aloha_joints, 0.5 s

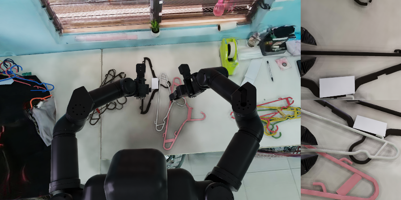R joints 84 -141 -61 -69 -126 51 4, 515 -190 20, 8 43 -90, 24 -88 -41, 17. L joints 89 173 65 -63 151 25 51, 566 -19 20, 34 -3 -94, -10 -100 -1, 21. Camera 25 -39 1162, 39 -2 -92, -7 -100 -1
[1.548, 3.023, 1.130, -1.107, 2.633, 0.436, 0.890, 0.23, 1.472, -2.454, -1.070, -1.196, -2.199, 0.897, 0.068, 0.18]

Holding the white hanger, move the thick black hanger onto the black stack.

[1.574, 3.020, 1.169, -1.090, 2.596, 0.456, 0.897, 0.00, 1.479, -2.461, -1.070, -1.188, -2.202, 0.891, 0.070, 0.00]
